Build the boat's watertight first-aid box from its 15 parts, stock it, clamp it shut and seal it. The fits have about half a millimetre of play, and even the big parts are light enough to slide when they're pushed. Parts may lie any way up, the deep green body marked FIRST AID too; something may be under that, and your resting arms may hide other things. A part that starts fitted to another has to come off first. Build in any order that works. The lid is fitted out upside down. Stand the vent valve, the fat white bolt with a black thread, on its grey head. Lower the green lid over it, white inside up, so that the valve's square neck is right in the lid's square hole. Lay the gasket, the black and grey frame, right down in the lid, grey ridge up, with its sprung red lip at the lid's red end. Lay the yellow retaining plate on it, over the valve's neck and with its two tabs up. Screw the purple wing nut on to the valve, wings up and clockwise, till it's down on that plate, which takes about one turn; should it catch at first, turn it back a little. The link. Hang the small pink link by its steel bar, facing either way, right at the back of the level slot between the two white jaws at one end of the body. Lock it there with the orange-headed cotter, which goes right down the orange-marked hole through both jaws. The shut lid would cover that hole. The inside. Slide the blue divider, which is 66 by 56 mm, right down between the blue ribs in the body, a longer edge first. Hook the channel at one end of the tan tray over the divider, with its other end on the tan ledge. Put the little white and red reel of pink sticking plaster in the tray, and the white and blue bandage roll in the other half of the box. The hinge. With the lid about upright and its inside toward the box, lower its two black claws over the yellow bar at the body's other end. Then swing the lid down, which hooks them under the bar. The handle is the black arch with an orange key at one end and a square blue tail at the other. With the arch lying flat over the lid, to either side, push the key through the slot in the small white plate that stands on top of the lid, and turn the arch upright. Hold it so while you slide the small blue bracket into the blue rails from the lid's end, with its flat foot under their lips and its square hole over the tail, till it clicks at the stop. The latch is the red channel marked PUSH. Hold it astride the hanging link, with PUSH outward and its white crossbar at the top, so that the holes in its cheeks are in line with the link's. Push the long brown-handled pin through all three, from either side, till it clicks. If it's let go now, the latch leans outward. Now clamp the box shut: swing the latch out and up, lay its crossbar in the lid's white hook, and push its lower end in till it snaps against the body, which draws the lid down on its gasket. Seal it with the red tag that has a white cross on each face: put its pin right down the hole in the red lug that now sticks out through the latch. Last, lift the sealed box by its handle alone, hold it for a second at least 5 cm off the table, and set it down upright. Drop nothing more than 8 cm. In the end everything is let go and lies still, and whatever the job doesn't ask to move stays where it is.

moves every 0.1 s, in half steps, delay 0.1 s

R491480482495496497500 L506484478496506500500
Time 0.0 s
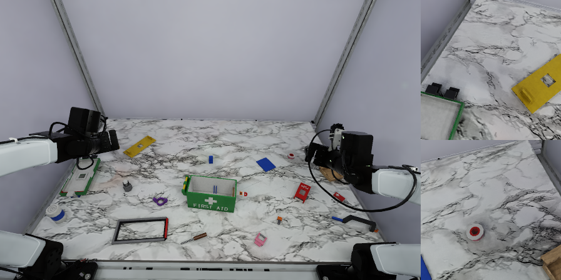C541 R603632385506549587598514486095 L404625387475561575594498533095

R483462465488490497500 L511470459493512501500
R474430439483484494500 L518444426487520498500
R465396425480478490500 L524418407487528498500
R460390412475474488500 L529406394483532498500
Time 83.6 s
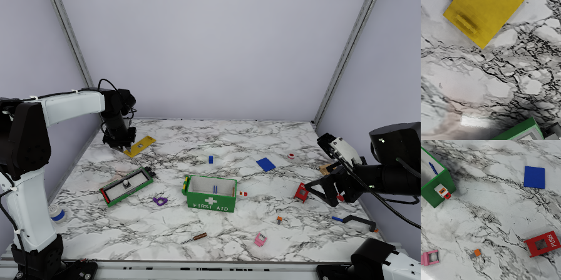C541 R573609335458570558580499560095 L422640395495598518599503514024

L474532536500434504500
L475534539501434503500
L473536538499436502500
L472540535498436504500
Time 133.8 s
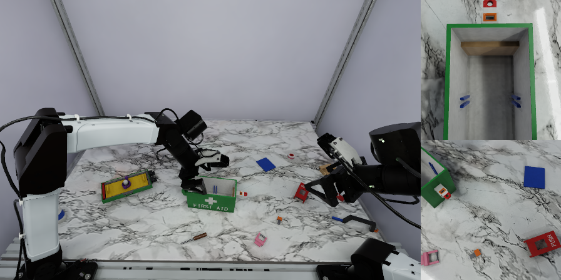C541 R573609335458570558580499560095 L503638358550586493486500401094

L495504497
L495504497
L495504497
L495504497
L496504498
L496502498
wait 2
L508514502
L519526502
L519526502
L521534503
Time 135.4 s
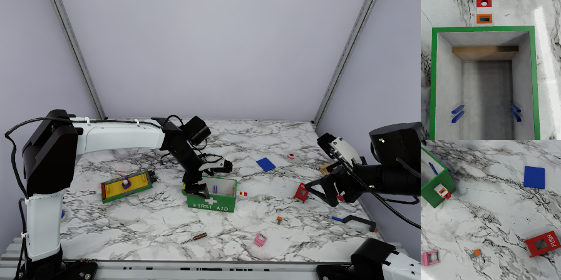C541 R573609335458570558580499560095 L506643357550586492484500401094

L514528507
L511530505
L511528505
L511528505
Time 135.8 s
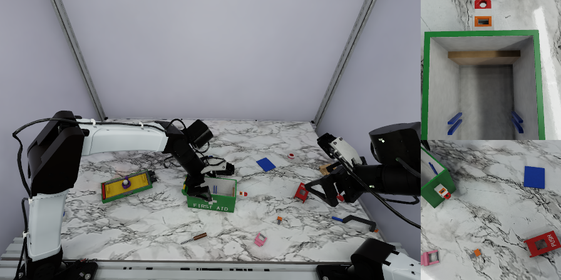C541 R573609335458570558580499560095 L507646356550586492484499401094

L511526505
L507522508
L503518508
L502512510
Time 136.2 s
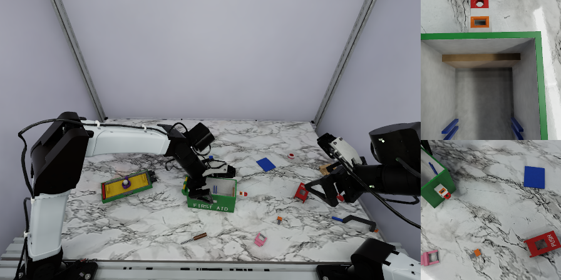C541 R573609335458570558580499560095 L508648356550586491484499401094

L500512509
L500512509
L500512509
L501510507
L499508506
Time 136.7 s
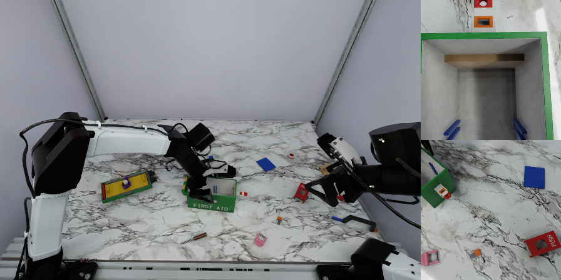C541 R573609335458570558580499560095 L508648356550586492485500401094

L501504503
hold
hold
hold
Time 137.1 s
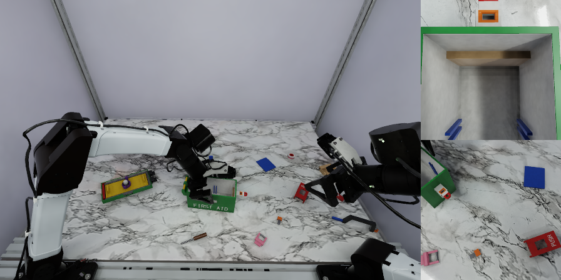C541 R573609335458570558580499560095 L508649357549587493486500401094

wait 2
L501496498
L501496498
L501496498
L500496500500500500460
L500498500500500500460
L500496500500500500460
L500496500500500500460
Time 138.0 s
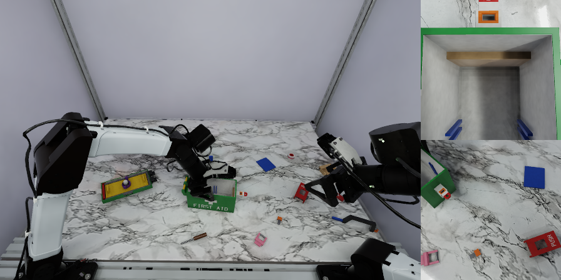C541 R573609335458570558580499560095 L508649357549587493486500401074

L500498500500500500460
L500498500500500500460
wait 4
L497478501
L497458501
L468454498500498500490
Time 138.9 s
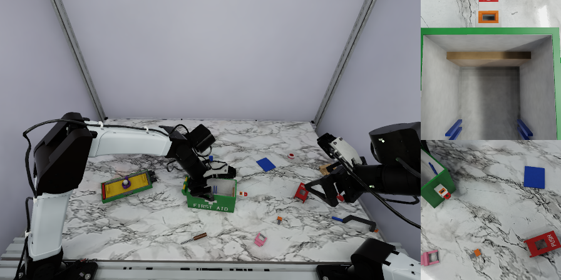C541 R573609335458570558580499560095 L508649357549587493486500401074

L440454496501494498490
L434454495504492495490
L417456493505490494490
L416458500507490490490
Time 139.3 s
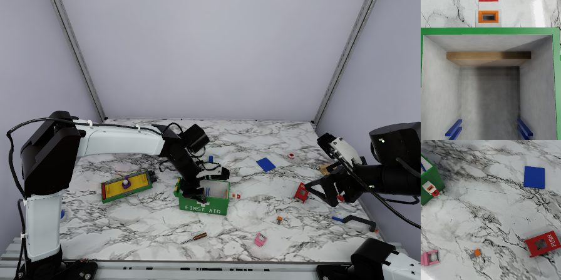C541 R573609335458570558580499560095 L500648354545589491488496401074

L420462501508490488490
L447462508511494487490
L464466511512496484490
L472472513514498485490
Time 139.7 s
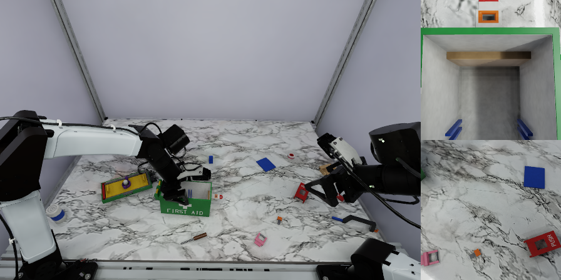C541 R573609335458570558580499560095 L487647352544590493495495400074

L465480508511498486490
L474476512511498486490
L493480514512500484490
L504486515511502486490
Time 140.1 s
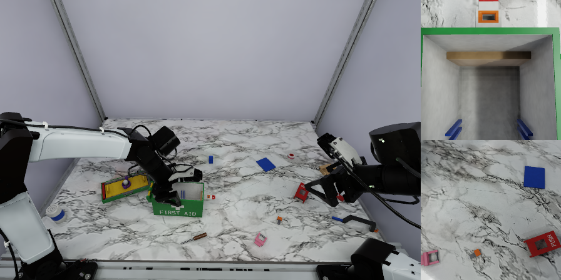C541 R573609335458570558580499560095 L480648351544589495498496400074

L511492514511502486490
L509496513509502486490
L506500510507502490490
L504504506504502491490
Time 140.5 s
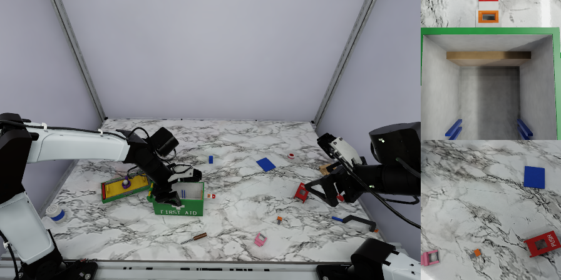C541 R573609335458570558580499560095 L481649352547588497497498400074

L500508504503502495490
L499506502503502495490
L497506501
L497504501
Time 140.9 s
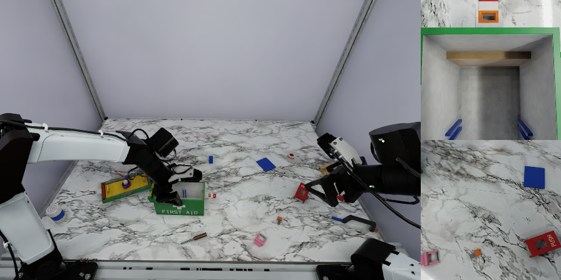C541 R573609335458570558580499560095 L482649352548588498497499400074

L496504500
L496504500
L496504500
L496504500
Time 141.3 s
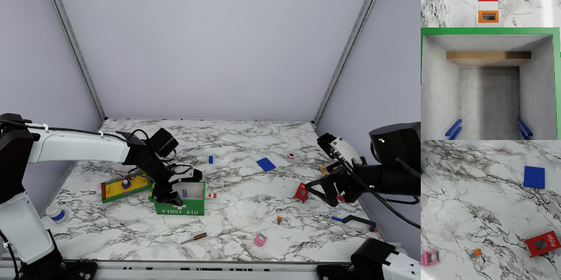C541 R573609335458570558580499560095 L482649352549587498496500400074

L494502499
L494502499
L494504499
L496504498
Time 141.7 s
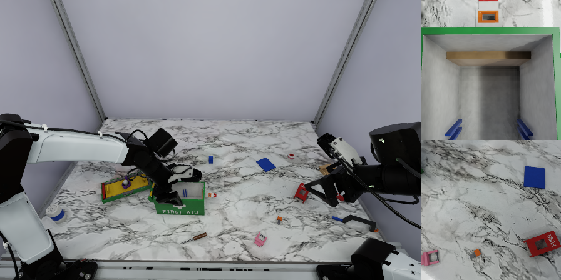C541 R573609335458570558580499560095 L482649353550587498496500400074

L496504498
L496504498
L496504498
L498502499
L500500500
L500500500500500500515
L500500500500500500515
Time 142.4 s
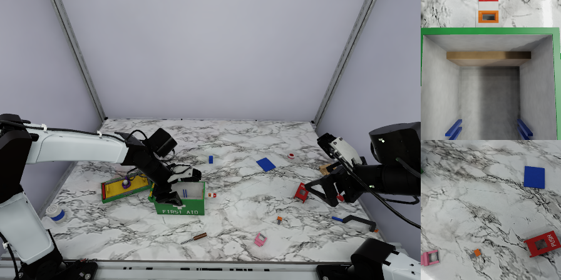C541 R573609335458570558580499560095 L482649352550586498496500400074

L500500500500500500514
L505494504
L506490505
L506492505
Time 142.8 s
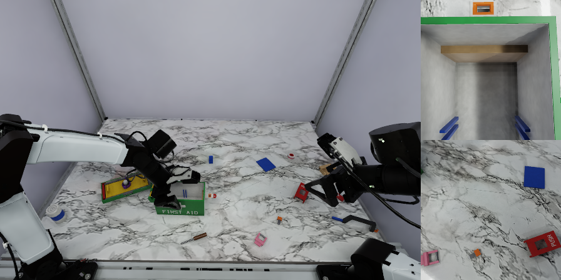C541 R573609335458570558580499560095 L481650352550587497495500400087

L506492505
L506492505
L506492505
L506492505
L506492505
L506492505
L505494504
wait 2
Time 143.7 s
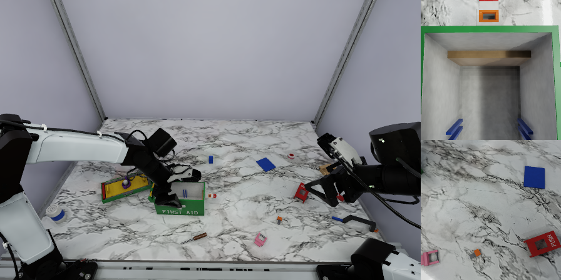C541 R573609335458570558580499560095 L482649353550586498496500400087

hold
hold
R493500501491504505460 L490490497499500502500
R486500502483510507460 L480480495
R472502502472516513468 L471462495
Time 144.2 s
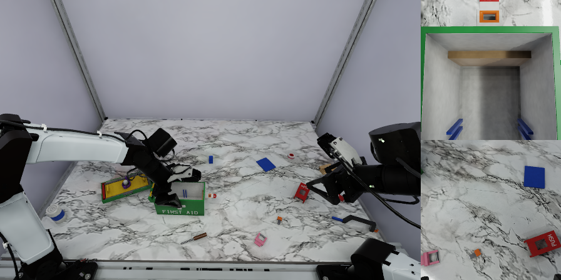C541 R573610335458570558581500559068 L481649352550587498496500400087

R462502502464520516491 L464446496
R459504498458524518495 L468436498
R461508497456528517500 L474438499
R462514491455530516500 L481462493
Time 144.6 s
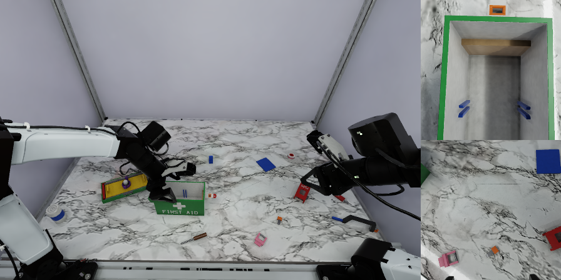C541 R568612337459577549585513551048 L477643354550587500499500400087

R461518488455532516500 L488482488
R461522484454534513500 L492494485498506499500
R462524482455536511500 L495492487
R463528480455536510500 L497492488502506496500
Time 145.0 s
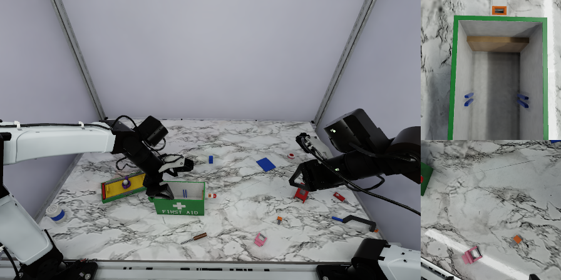C541 R562616336461584537590527534048 L476640354549587499499500400087

R463530480456538508500 L497492488499506497500
R465534476455540505500 L498494490
R465532476456540503500 L495500491
R466534475458542500500 L496504494
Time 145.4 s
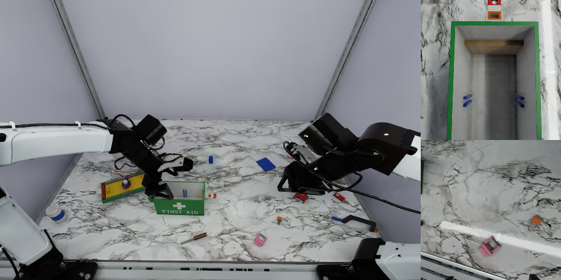C541 R556623335466591524594533511048 L476639353550586499497501400087

R466536473459544498500 L497504496
R470540470461544497500 L498504499
R470540470462544495500 L498504499
R473544469464546492500 L498504499
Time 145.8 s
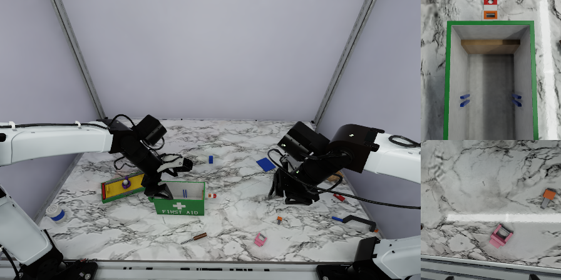C541 R551631331472595512595530487048 L476639353550586498496500400087

R471550468465546490500 L498504499
R472556466466546488500
R476558466468546487500 L498504499
R486544473477536489500
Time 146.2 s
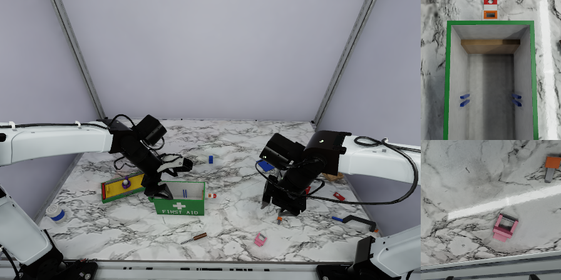C541 R546639327479598502591520464048 L476639353550586498496500400087

R493544472479532488500
R499542471482528487500
R502546468482526487500
R504546469483522485500
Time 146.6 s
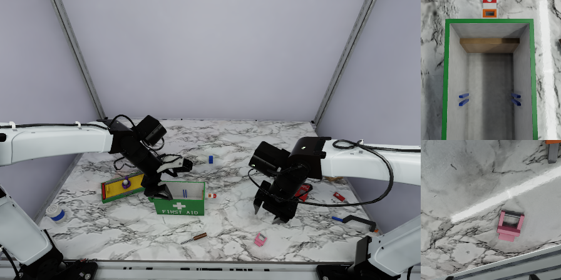C541 R543644325483598497585514450048 L476639353550587498496500400087

R508534475486516489500
R509528477487514489500
R511526477489510490500
R512528475487510489500
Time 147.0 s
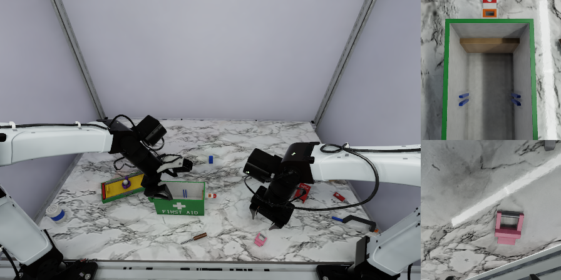C541 R542648324485599495581509442048 L476639353550587498496500400087

R513530473488510488500
R512530475488510488500
R514526476488508488500
R515520478489506490500
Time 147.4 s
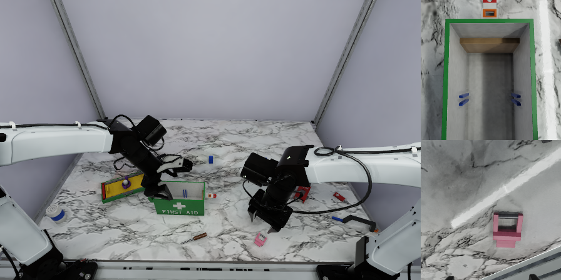C541 R542651323487599493579506438048 L476639353550587498496500400087

R517516479491502491500
R517512479493502492500
R518512480493500492500
R518510480493500492500
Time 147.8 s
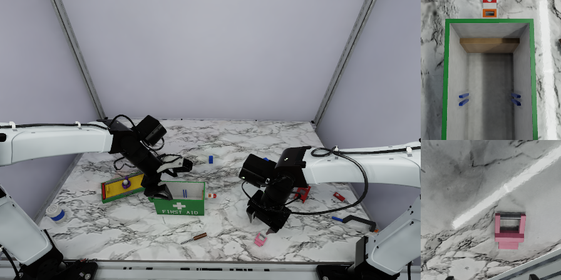C541 R541652323487599493577506437048 L476639353550587498496500400087

R518510480493500492500
R517508484493500492500
R513504486495500493500
R511502490495500496500
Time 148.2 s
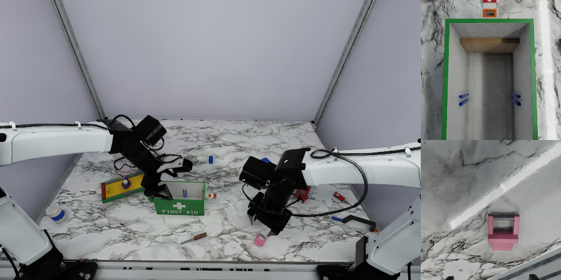C541 R542653321488599491578504437048 L476639353550587498496500400087

R511502492495500496500
R507502495
R504500497
hold
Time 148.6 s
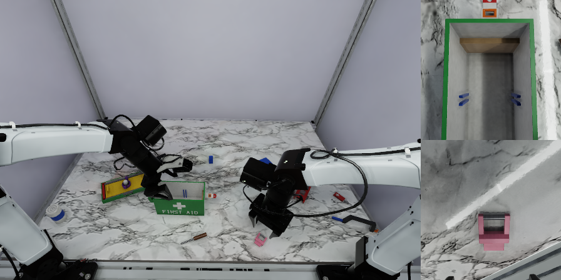C541 R543653320490599489578501437048 L476639353550587498496500400087

hold
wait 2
R495516502
R489532499501498503500
R490542497
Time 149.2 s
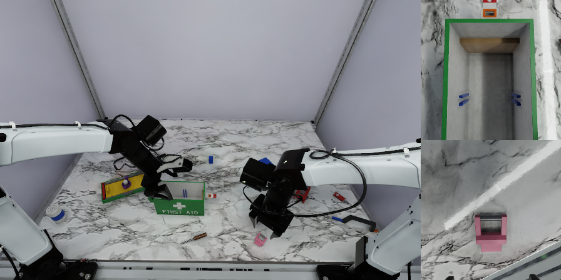C541 R544654320491599488578500437048 L476639353550587498496500400087

R487542498504498506500
R482524505505500509500
R479520508505500509500
R478518509505500509500
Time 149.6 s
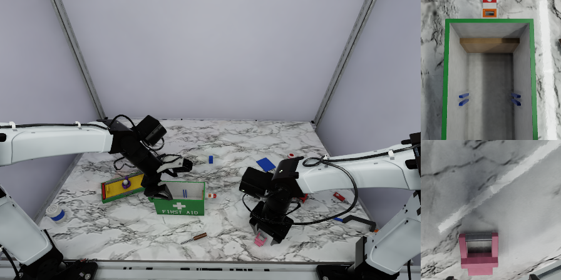C541 R544660318493599487578498438048 L476639353550587498496500400087

R482522505504500506500
R486520502505500504500
R486518502505500504500
R488518503505500504500
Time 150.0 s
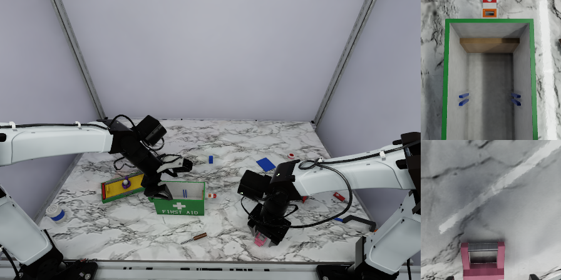C541 R544663318492599487578498438048 L476639353550587498496500400087

R491518505
R490512506
R489506508504502506500
R488502507504500506500
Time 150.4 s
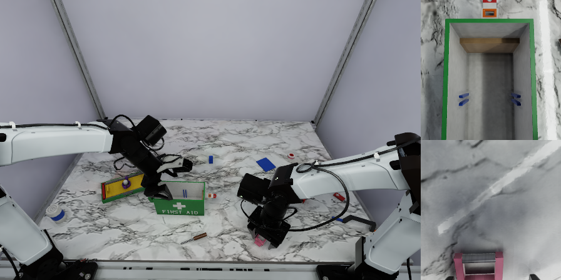C541 R544665317493599487578498438048 L476639353550587498496500400087

R489502508505500504500
R490502506
R490502506
R491502505
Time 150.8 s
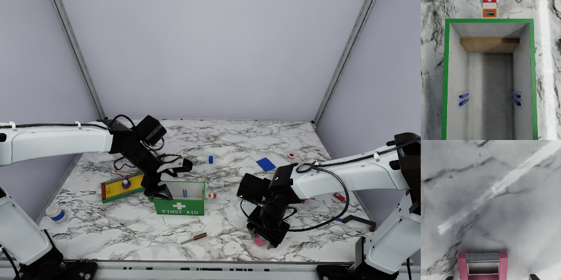C541 R543665318492599488578499438048 L476639353550587498496500400087

R496502505
hold
hold
hold
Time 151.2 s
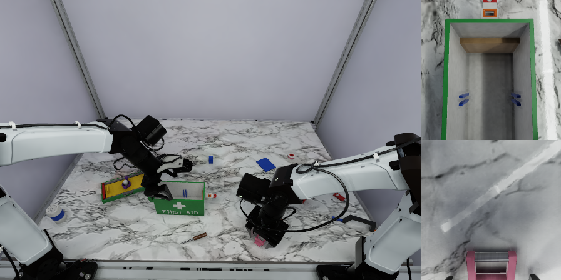C541 R542665318490599489578501438048 L476639353550587498496500400087

hold
R502500501500500500460
R502500501500500500460
R500500500500500500468
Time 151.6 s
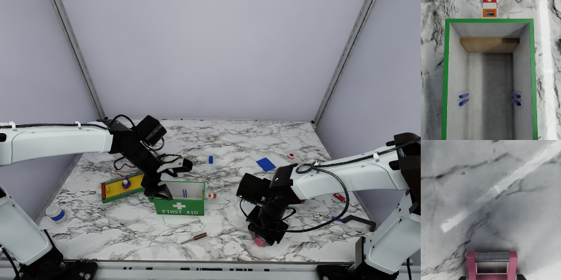C541 R542665318490599489578501438029 L476639353550587498496500400087

R500500500500500500474
R500500500500500500474
R500500500500500500474
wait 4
R502478501 L497480501500500491506
R504456502 L495460502500500482506
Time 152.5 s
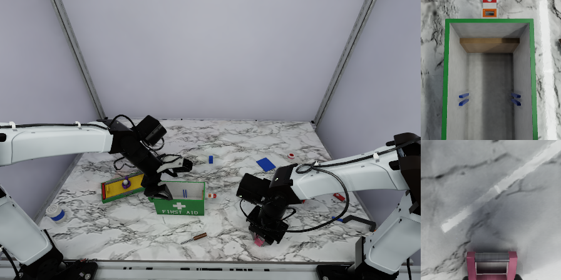C541 R542665318490599489578501438027 L475639353550587498496500400088

R496446509509488504490 L491462500499500471500
R484438519521478512490 L491466496500502458500
R475442530531466519490 L496494489500506458500
R473450534534460521490 L503516493504508460500
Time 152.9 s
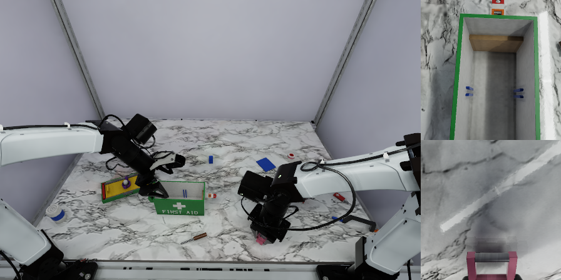C541 R543662318490599491581503441027 L471638354558581499500498400093

R469460536538456523490 L515508496506510469500
R468466540540454524490 L520492501508510475500
R469472541540454524490 L523472507510508480500
R470474543542456524490 L518474504507508486500
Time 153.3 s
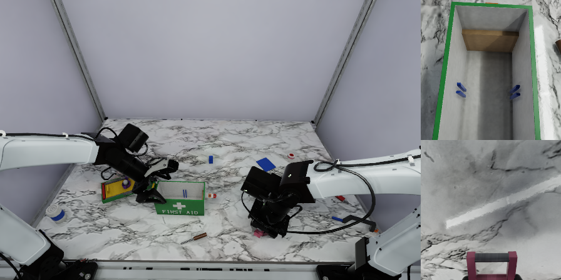C541 R540658322482598503589517458027 L470642353566575498499498400093

R468476544542454524490 L513480500505506489500
R466474543542454527490 L511482496503506490500
R460472545544454528490 L508484497503504493500
R459472545543454530490 L505488498
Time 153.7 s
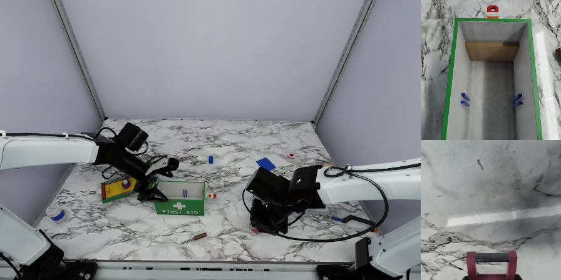C541 R538657325473595512594529481027 L472641353569572498497499400093

R457470548545454531490 L503492499
R456470550545454531490 L501496498
R454468549546454533490
R451464547546452533490
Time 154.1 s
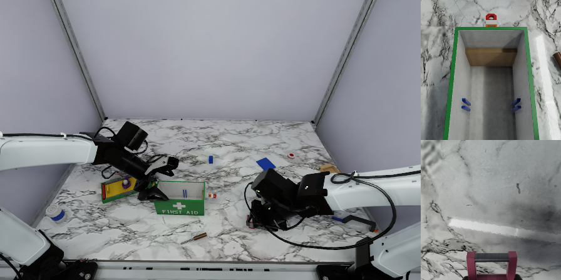C541 R536658330460589521592539508027 L473639353570571498496501400093

R449462546545452535490
R447458546547450536490
R445456545546450538490
R447458541547450536490
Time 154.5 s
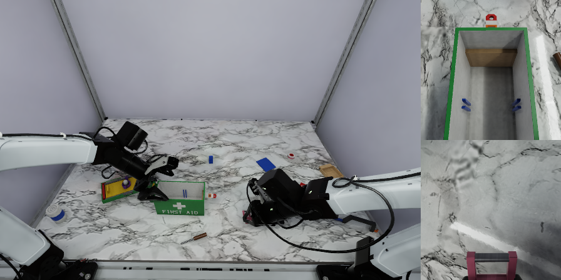C541 R534659334449583524585544529027 L473639353570571498496501400093

R445458540549450537490
R446460538547448536490
R449462538547448536490
R448456539549448537490
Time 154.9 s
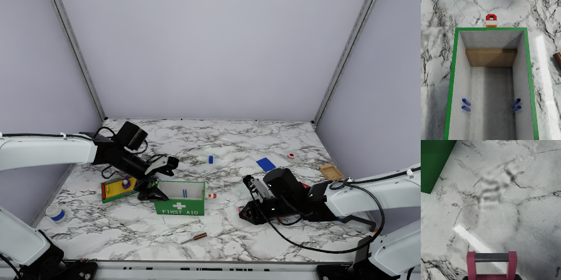C541 R530659338436573524572546552027 L473639353570571498496501400093

R448456535551448538490
R449454533551446538490
R451454532551446538490
R453454533553446538490
